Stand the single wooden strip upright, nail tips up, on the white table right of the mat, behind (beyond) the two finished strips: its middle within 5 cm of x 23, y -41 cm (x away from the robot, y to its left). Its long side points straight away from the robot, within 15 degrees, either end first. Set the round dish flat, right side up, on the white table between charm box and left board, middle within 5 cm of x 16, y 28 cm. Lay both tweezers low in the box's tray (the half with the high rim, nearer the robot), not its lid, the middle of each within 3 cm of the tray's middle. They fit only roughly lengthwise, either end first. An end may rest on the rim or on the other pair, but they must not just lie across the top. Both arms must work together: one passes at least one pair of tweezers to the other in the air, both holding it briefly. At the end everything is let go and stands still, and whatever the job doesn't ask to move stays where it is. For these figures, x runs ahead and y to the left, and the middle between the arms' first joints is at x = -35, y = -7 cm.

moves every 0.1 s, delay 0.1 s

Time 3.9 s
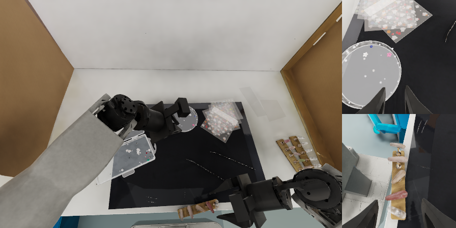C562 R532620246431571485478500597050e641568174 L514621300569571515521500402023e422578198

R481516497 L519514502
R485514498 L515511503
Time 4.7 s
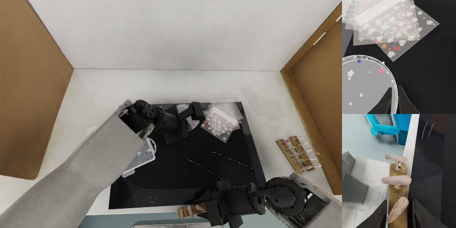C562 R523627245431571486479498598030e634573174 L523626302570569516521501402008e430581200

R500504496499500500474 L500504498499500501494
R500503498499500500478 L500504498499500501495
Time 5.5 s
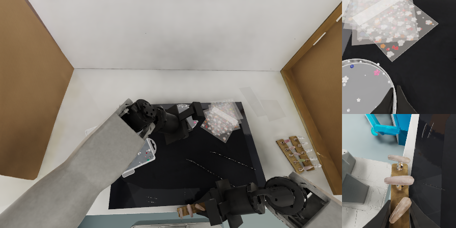C562 R523627245431571485479499598021e634573174 L523626301569571514520500402004e429580201

R505465506 L492464503
R505475508 L494471506
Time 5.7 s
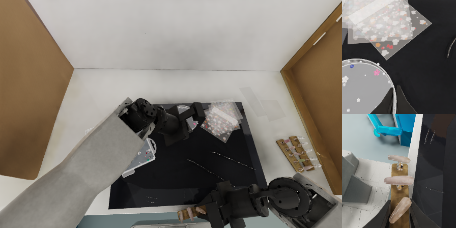C562 R523622244431571484478501598021e635572174 L522623299569572513520498402004e428580200

R503489505 L497484506
R500495503 L500493503
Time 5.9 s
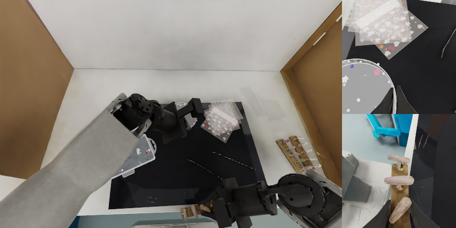C562 R525619245431571485478499598021e636571175 L520619300569572513520499402004e426579200

R499496501 L502493503
R499495501 L502492503
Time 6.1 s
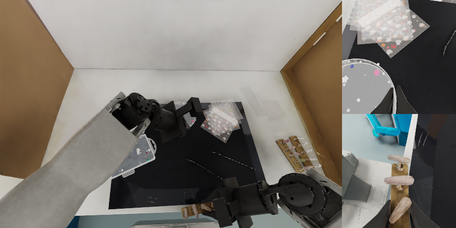C562 R525619245431571485478499598021e637571175 L520619300568572513520499402004e426579200

R499495502 L501494502
R500497502 L501496501
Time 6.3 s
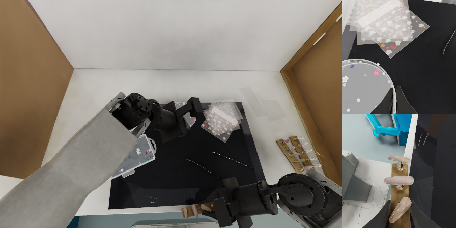C562 R525619245431571485478500598021e637571175 L520619300569571513520499402004e426579200

R500497501 L501497501
R499498501 L500498501
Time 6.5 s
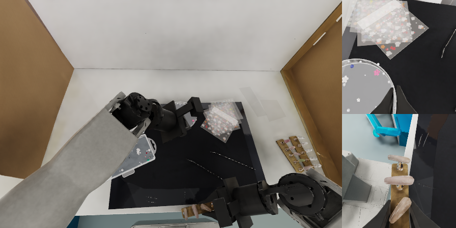C562 R525619245431571485478500598021e637571175 L520618300569571513520499402004e426579200

hold
hold
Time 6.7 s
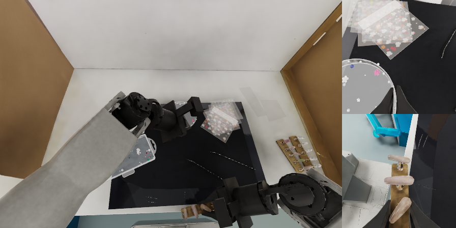C562 R525618245431571485478499598021e637571175 L520618300569571513520499402004e426579200

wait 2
R510500509500506500490 L488500502500494500496
R519500519500513500490 L477500504500488500496
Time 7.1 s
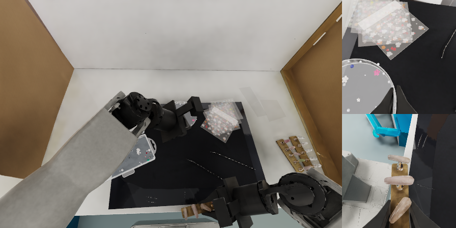C562 R525618245431571485478499598021e637571175 L520618300569571513520499402004e426579200

R531501531500520499490 L466501505500482500496
R535504529498522499490 L461508499498481501496
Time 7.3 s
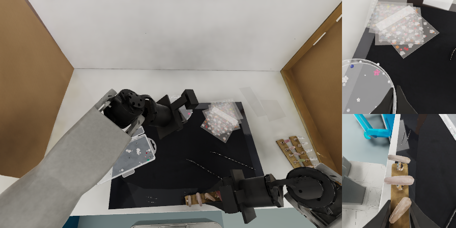C562 R529616253429570495491498600021e637570173 L515614304568569524531501405004e425580196

R537505531499524500490 L460510496498480501496
R538505532499525500490 L460507498498479500496
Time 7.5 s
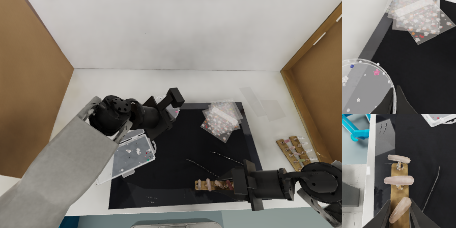C562 R536616260429570506507498600021e638570169 L506616305563570533545501411004e424581190

R538506532498526500490 L460504500499478499496
R535504531498526501490 L462504500499479500496
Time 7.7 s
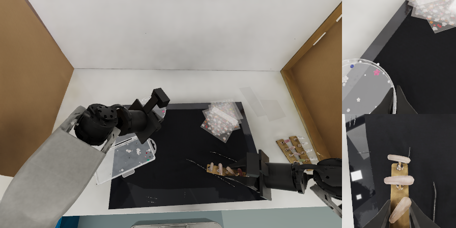C562 R545616269432571519526498597021e637570165 L496616306557571542559501419004e425582182

R535504533499526501490 L465505499498479499496
R535504534499525500490 L463505500499479499496
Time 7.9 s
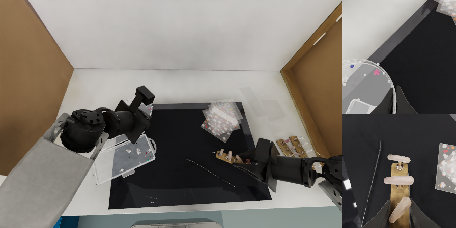C562 R551616274435571529539499592021e635571162 L489616307551570549568501427004e426583178

R535504534499525500490 L463504500499479499496
R536502536500526501490 L463504500499479499496
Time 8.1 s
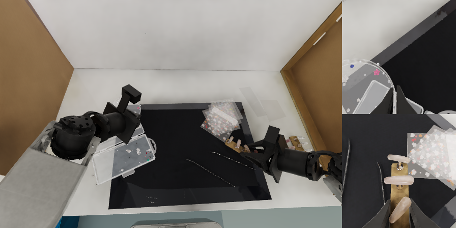C562 R560617284444571542559499581021e629574160 L478616308541570558581501442004e431584171

R536502536500526501490 L464503502499478499496
R535504535499526501490 L464503502499478499496
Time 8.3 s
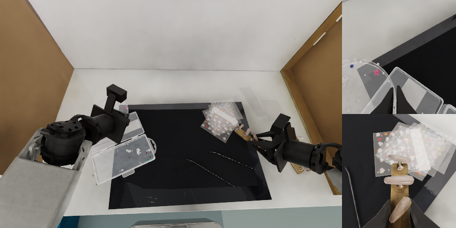C562 R566616291450571551570498571021e624577159 L471617308534570563587501452004e435586168

R534503537500525501490 L465503503499479498496
R535498541501526502490 L464502503499479498496
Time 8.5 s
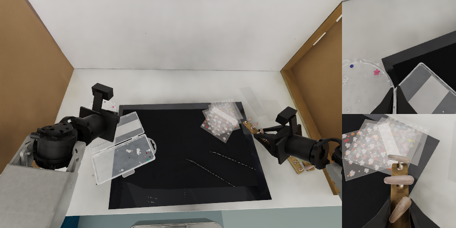C562 R576618299463572559584499553021e614581159 L461617310520570568595501470004e444588165

R536498540501525501490 L465503504499481499496
R534499539500525501490 L469504504500483499496
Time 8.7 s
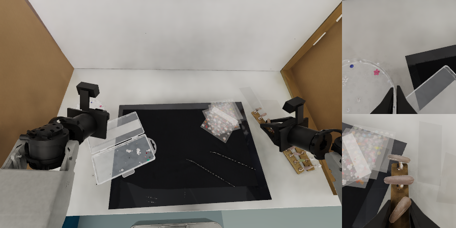C562 R584618307475571566593499537021e606585163 L452616311510570570599501485004e451589164

R529501535500518501490 L473507504500488499496
R526500534501512502490 L476510503499491499496
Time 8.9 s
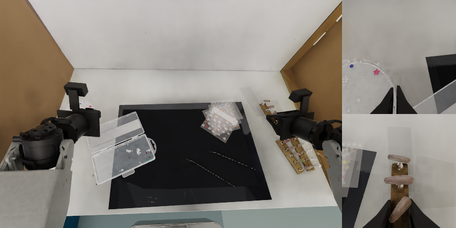C562 R591618314486571569598499521021e598588169 L445617311502570571600500496004e456590165

R525505528501506500490 L481513503499495499496
R527510524501503499490 L483513503
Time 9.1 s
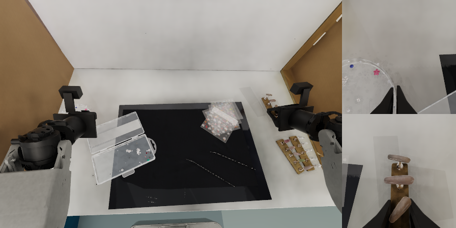C562 R595619320489571570599501515021e594589174 L441621310500571570600499501004e458590165

R515515514 L492514502
R509519506 L496515501
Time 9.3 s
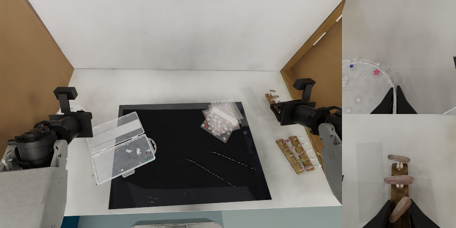C562 R599620324490570571599500513021e594589178 L438622311498571570600499503004e458590166

R503515502 L499512500
R501511500 L500509500
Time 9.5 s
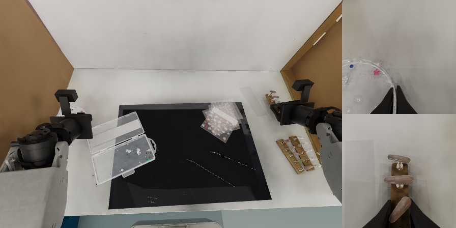C562 R601623326491570571599499513021e595589179 L437625311498571570600499503004e457590166

R501508499 L500506500
R500505500 L501507499
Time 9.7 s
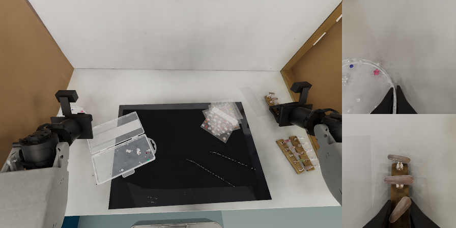C562 R602626326491570571599499513021e595589179 L437626311498570571600499503004e457590166

R500504500499500500524 L501506498499500500514
R500503499499501500524 L501505498499500500512e495499499
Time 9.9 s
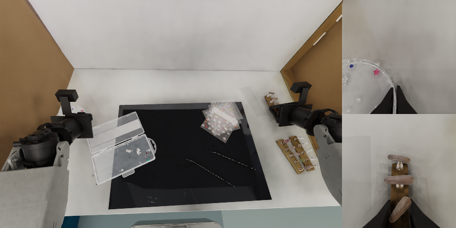C562 R602626326491570571599499513022e595589180 L436626312498570571600499503005e457590166

R500503499499500500520 L501503499499500500509e494499499
R500503498e504499499 L500503499
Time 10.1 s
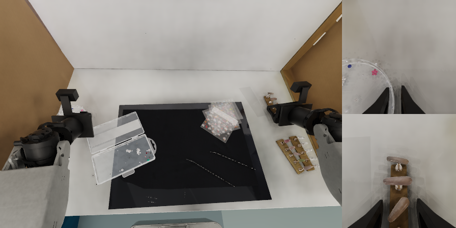C562 R602626326491570571599499513040e595589180 L437626312499570571600499503014e457590167

R501503498 L499503499
R499503499 L499503499
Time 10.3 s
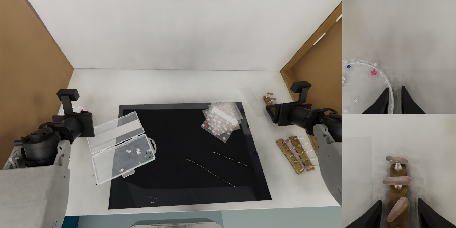C562 R601626326491570571599500513043e595589180 L437626313499570571600499503014e456590166

R500502499 L500503499
R500495499 L500495499
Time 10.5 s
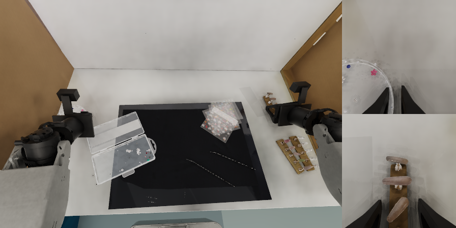C562 R601626326491570571599500513043e596589180 L437626313499570571600499503014e456590167

R500488499 L500487499
R500477496 L501477496
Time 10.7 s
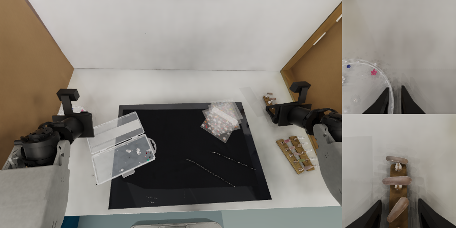C562 R601626326491571570599500513043e596589180 L437626312499571570600499503014e456590166

R501469494 L502470493
R501470489 L502472488
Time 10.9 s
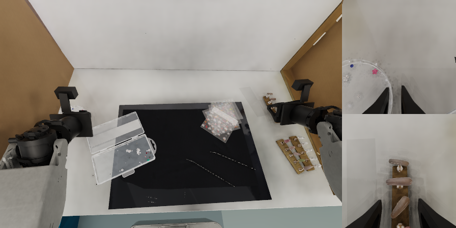C562 R600621325491571569599500513043e596589179 L438621311499571570600499503014e456590166

R502477484 L504478484
R502488488 L503489489
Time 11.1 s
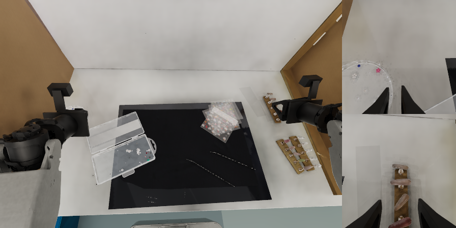C562 R601616323491571570599500513043e597588177 L438616309499571571600499503014e456590164

R500496495 L502496496
hold
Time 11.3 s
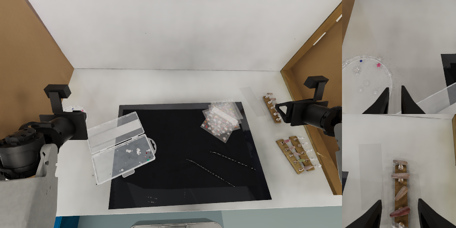C562 R601614321491571570599500513043e597588175 L439614306499571570600499502014e456589162

R501498500 L500498501
R501498500 L500498501
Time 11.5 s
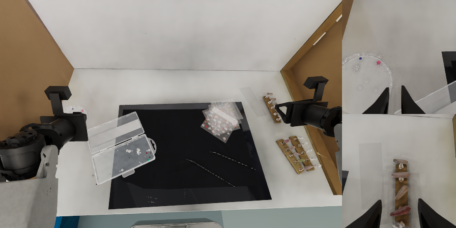C562 R601614321491571570599500513043e597588175 L439615306499571570600499503014e456589161

R501498500 L500498501
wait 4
L498509498
L496518497
L496522501
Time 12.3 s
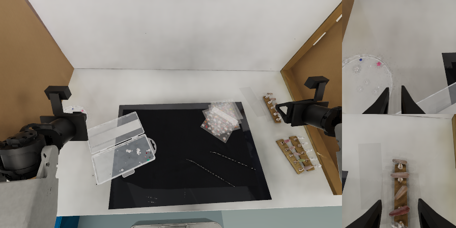C562 R601614321491571570599500513043e598588175 L439615306499571571600499503014e456589161

L497522506
L499516510
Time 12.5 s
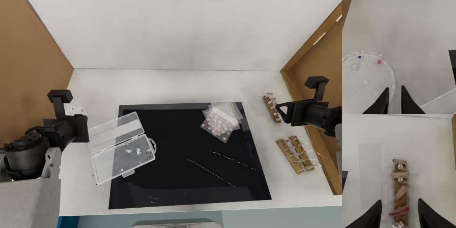C562 R601614321491571570599500513043e598588175 L438619306498571571600499503014e456589161

L501512510
L502506510
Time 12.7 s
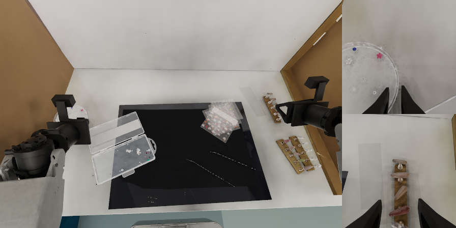C562 R601614321491571570599500513043e598588175 L437625307498572570600499504014e456589162

L502504508
L504503504
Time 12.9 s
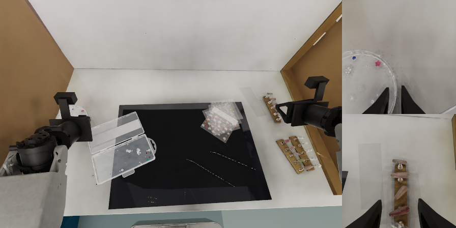C562 R601614321491571570599500513043e598588175 L437626309498571570600499503014e456590164

L508501501e498500500
L510501499e498500498
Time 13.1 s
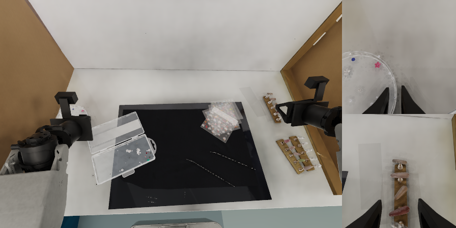C562 R601614321491571570599500513043e598588175 L437626310498571570600499504014e456590164

L511501499
L506500499
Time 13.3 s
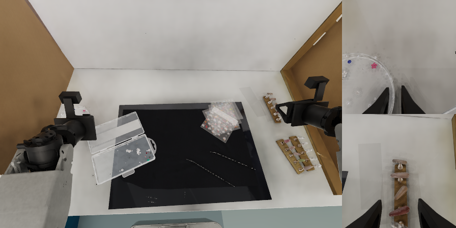C562 R601614321491571570599500513043e598588175 L440626310498571570600499503014e456590164

L506500500
L503495500
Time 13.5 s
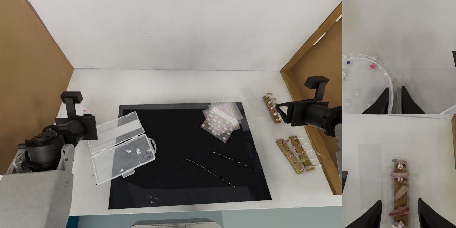C562 R601614321491571570599500513043e598588175 L440626310498571570600499503014e456590164

L502489500
L501481498
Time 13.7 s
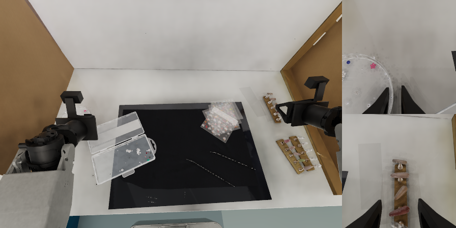C562 R601614321491571570599500513043e598588175 L440625310498571570600499503014e456590164

L499477496
L498477491
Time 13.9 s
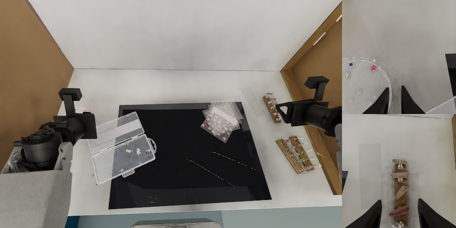C562 R601614321491571570599500513043e598588175 L441622310499571570600499503014e456590164

L498480487e491497488
L499492489e491498490
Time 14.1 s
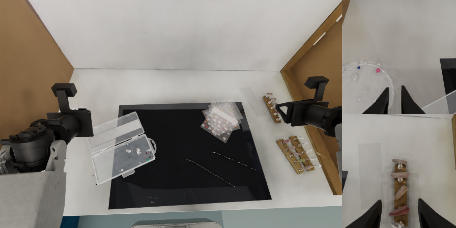C562 R601614321491571570599500513043e598588175 L441615309499570571600499503014e455589163

L498499495
L500502499
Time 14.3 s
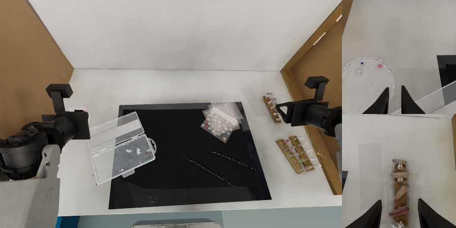C562 R601614321491571570599500513043e598588175 L440614306499570571600498503014e454589161

hold
hold
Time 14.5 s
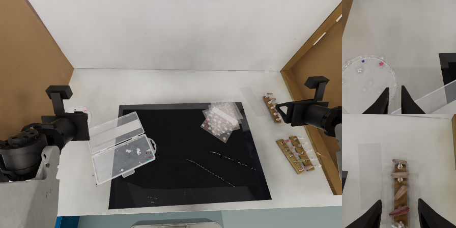C562 R601614321491571570599500513043e598588175 L440614306499571571600499503014e453589161

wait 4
R492495491501497499500
R484490482501493499500
R477492471500484497500
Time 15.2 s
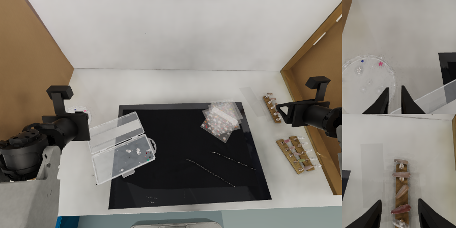C562 R600612319489570571599500516043e599588173 L440614306499571571600499503014e453589161

R472498465500478496500
R473502461499475494495
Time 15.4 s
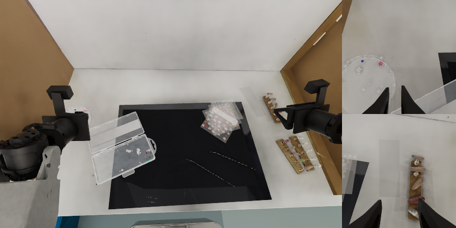C562 R593610313481570569596499528043e605586168 L440614306499571571600499503014e453589161

R475505459498475493495
R474506460496474493491e557471487
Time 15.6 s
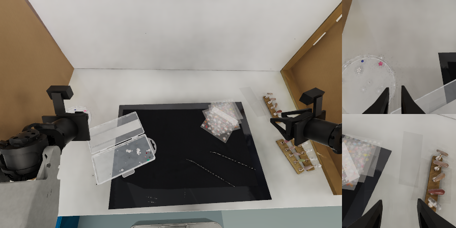C562 R588611306471571565590496544040e615582163 L440614306499571571600499503014e453589161

R471507460495474494494e555470495
R471507460494473493492e553469503
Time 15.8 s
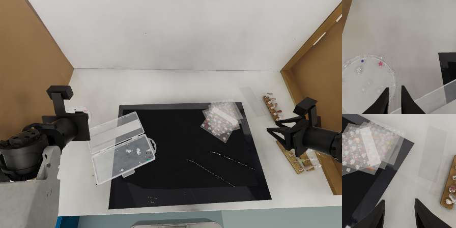C562 R582612298464573558581494558034e625577161 L440614306499571571600499503014e453589161

R471507458492473492495e550469510
R471507459491474492500e545471517
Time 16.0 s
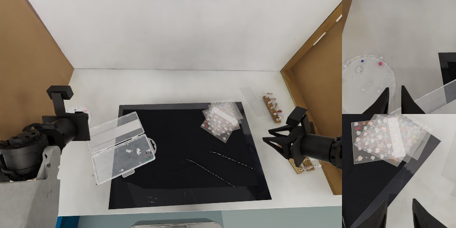C562 R576614291457577548570495571029e633572162 L440614306499571570600499503014e453589161

R473506461491475492500e539474523
R481501474494480493500
